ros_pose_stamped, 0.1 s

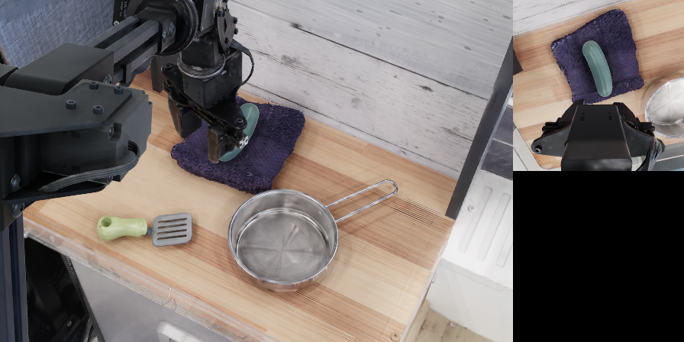R 360 100 58, -4 1 -100, -25 -97 0, 34. Camera -2 -159 618, 51 29 -81, 49 -87 0
pose: {position: {x: 0.3600, y: 0.1001, z: 0.0584}, orientation: {x: -0.992, y: 0.128, z: 0.020, w: 0.001}}
gripper: {position: 0.0337}

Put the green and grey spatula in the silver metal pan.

pose: {position: {x: 0.3252, y: 0.1103, z: 0.0673}, orientation: {x: -0.955, y: 0.295, z: 0.013, w: 0.004}}
gripper: {position: 0.0344}
